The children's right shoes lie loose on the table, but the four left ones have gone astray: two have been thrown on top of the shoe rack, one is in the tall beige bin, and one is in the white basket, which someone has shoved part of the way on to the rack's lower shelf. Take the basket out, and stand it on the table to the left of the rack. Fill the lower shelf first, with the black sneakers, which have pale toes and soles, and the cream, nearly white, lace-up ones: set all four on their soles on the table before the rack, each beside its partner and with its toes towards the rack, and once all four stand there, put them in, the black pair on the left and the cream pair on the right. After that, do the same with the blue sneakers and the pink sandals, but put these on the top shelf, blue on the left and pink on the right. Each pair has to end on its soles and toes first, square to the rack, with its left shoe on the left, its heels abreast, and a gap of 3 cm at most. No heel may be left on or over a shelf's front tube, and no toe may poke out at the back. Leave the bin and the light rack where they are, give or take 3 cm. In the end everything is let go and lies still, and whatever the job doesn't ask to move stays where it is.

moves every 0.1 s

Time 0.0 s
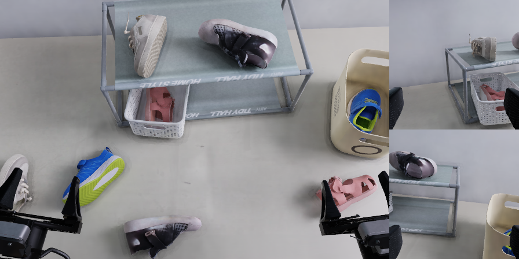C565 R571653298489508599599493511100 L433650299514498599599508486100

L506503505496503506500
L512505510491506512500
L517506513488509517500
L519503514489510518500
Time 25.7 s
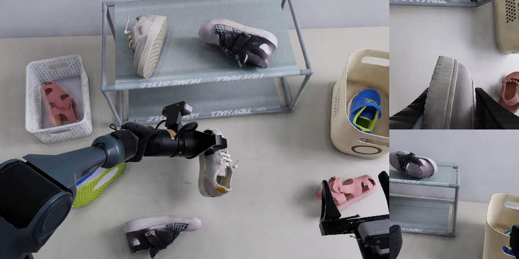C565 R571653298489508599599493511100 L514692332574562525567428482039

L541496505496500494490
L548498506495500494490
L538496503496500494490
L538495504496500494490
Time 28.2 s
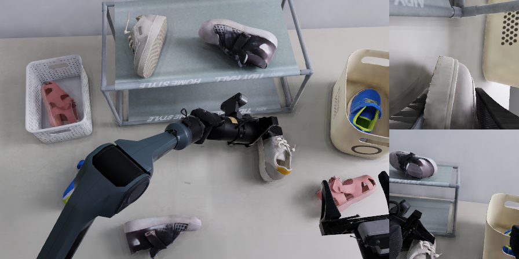C565 R571653298489508599599493511100 L550705345583554517555417496039

hold
hold
hold
hold
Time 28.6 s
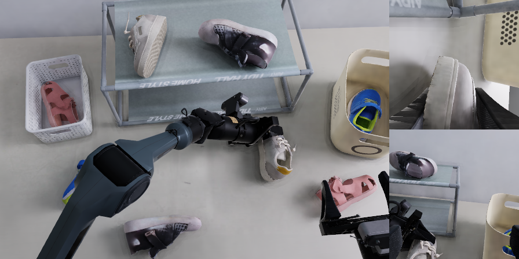C565 R571653298489508599599493511100 L551705345583553517555417495039

hold
L499501501501500501523
L499501501501500501523
L499501501501500501519
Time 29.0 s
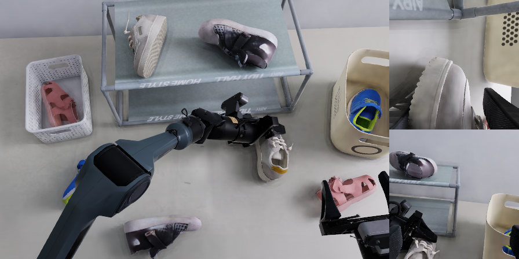C565 R571653298489508599599493511100 L551706345582554518555417494059

hold
hold
hold
hold
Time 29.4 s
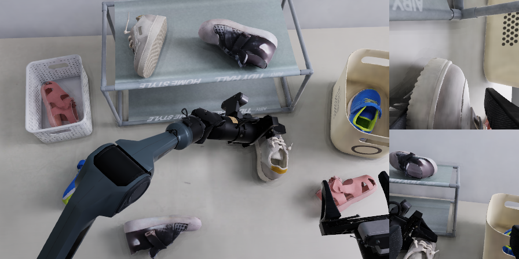C565 R571653298489508599599493511100 L551706345582554518556417493060

L486498497
L473496495
L464489491
L461481490499500499500
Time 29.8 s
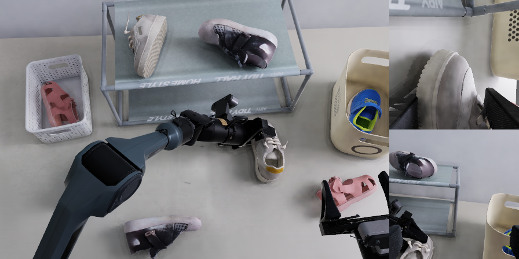C565 R571653298489508599599493511100 L542706343581556518558419494060

L467476489
L470466478502501503500
L471458468504501507500
L464453471507500511500
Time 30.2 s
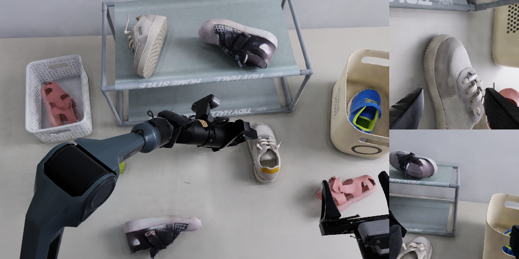C565 R571653298489508599599493511100 L529697338577561520564423491060

L459452478508500512500
L455454490509499511500
L452455498509499511500
L448457507510498511500
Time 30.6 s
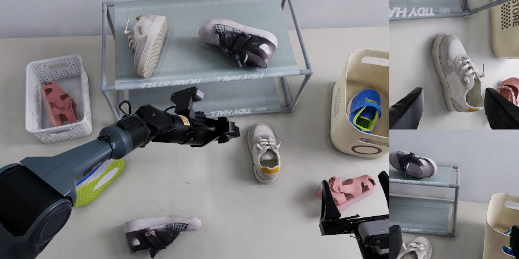C565 R571653298489508599599493511100 L515682336568568527573434482060

L447457510509498512500
L448457509509498512500
L450455509508498513500
L451452511509497513500
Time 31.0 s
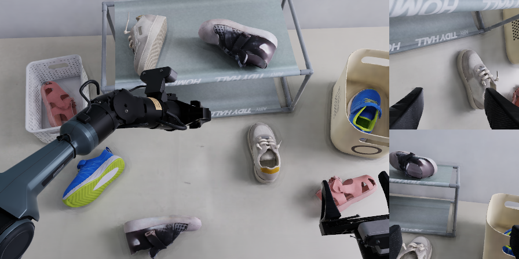C565 R571653298489508599599493511100 L498669340558574536582448476060

L451450512510496513500
L451451512510495514500
L451451513510495515500
L452454518510494517500
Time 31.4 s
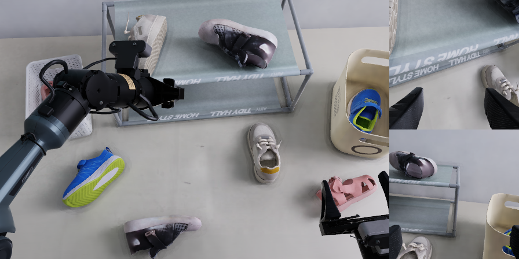C565 R571653298489508599599493511100 L483654347543577547590466473060

L453457523510493517500
L465471523508494514500
L476483520506495509500
L486495516503496506500
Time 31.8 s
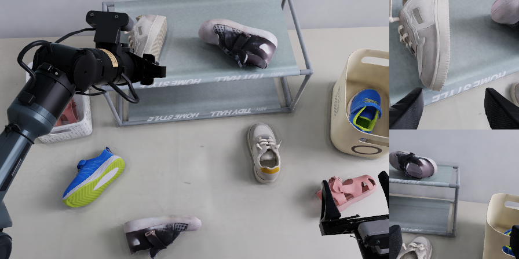C565 R571653298489508599599493511100 L472645355529576558595483474060

L491499513501497504500
L493498511501497503500
L494496509501498502500
L494496508502498502500
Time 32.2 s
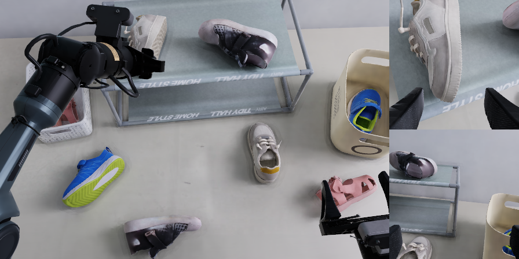C565 R571653298489508599599493511100 L470646359525577559596488475060

L495495508502498501500
L495495508502498501500
L496495508
L497495505
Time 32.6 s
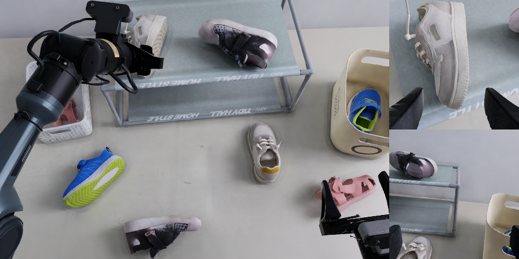C565 R571653298489508599599493511100 L469646362522576560597491476060

L498495503
L499495501
L499495501
L499495501
L499495501
L499496500
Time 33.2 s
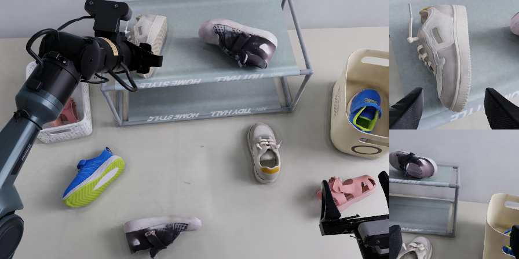C565 R571653298489508599599493511100 L469645362522576561597491476060

L500497500
L500498499
L500498499
hold
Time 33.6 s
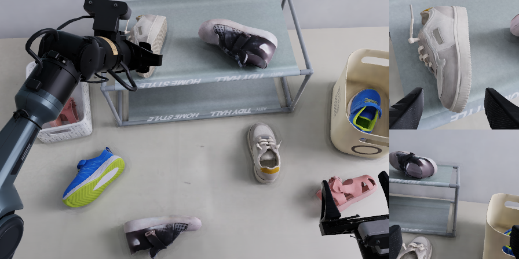C565 R571653298489508599599493511100 L469645363522576561597490477060

hold
L503511506500500501521
L505520512500500502521
L506526515500500502510
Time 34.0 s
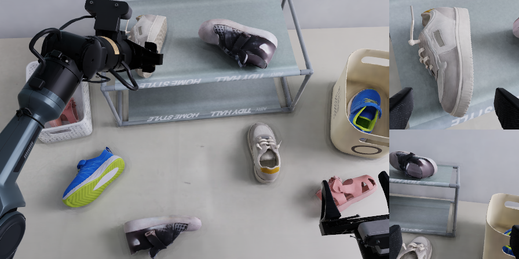C565 R571653298489508599599493511100 L469647365521576562597491478080

L505523511
L506522508
L507520507
L507519507
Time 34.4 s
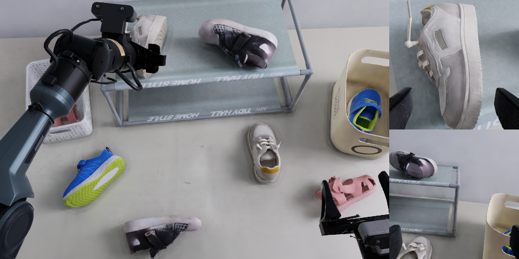C565 R571653298489508599599493511100 L469652368520576562597491478081

L507518506
L506517505
L506515504
L506515504499501502500
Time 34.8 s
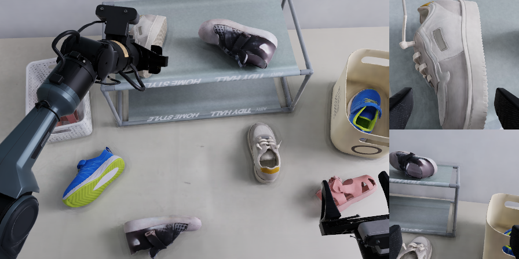C565 R571653298489508599599493511100 L470656370520576562597492478081

L506515504
L506514503
L506509502
L506506501
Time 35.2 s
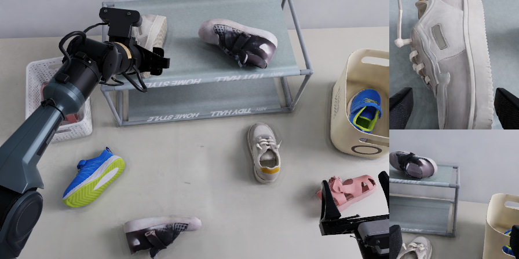C565 R571653298489508599599493511100 L470658371519577561597493479081

L505505500
L505505500
L505505500
L505505500
L504505500
L502504500
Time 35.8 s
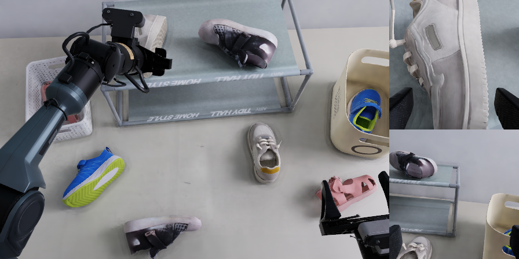C565 R571653298489508599599493511100 L472659371520576561597493478081

L501503500
L500502499
hold
hold
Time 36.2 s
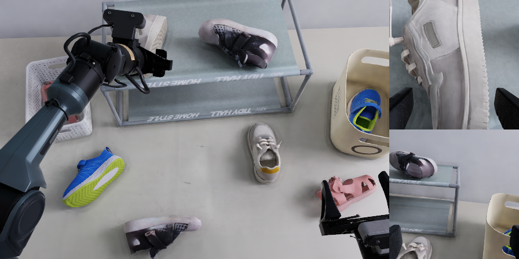C565 R571653298489508599599493511100 L472660371519577561597493478081

hold
hold
L500499500500500500460
L500499500500500500460
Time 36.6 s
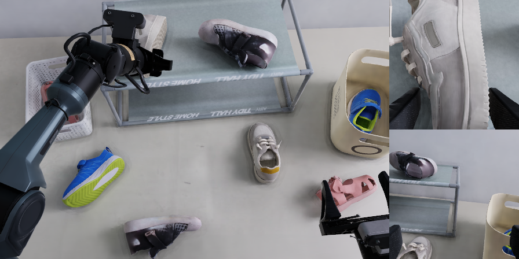C565 R571653298489508599599493511100 L472660371519577561597493478057

L500499500500500500460
L500499500500500500460
L501500500500500499460
L501500500500500499461
